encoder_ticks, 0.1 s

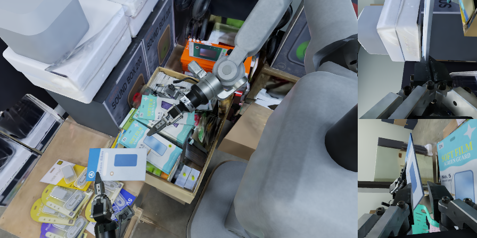R joints -133 -29 63 132 148 16 -19, 363 27 338, 43 87 -24, 15 -32 -93, 21. L joints 78 -17 -10 -109 46 -20 -38, 436 196 316, 67 -74 9, 7 -6 -100, 3. Camera 173 213 955, 20 -39 -90, -89 -46 0
540,1719,2763,3550,3728,2234,1827,21,2938,1854,1938,813,2572,1825,1615,3

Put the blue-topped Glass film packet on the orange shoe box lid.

437,1725,2797,3548,3759,2288,1756,26,2915,1804,1953,802,2556,1846,1653,0
